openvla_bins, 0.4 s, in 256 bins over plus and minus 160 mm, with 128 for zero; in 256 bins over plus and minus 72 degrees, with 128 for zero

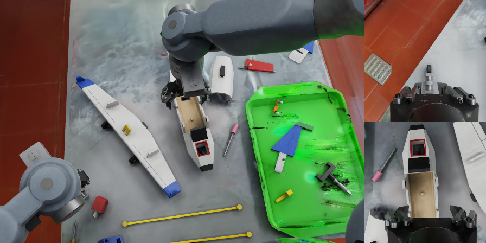R 10 -43 915, 0 41 91, -98 16 -7, 82. L -267 167 841, -17 21 96, 77 -58 26, 31. Camera 900, 0 -41 -91

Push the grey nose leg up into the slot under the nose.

134 128 131 130 126 123 214 128 128 128 128 128 128 76
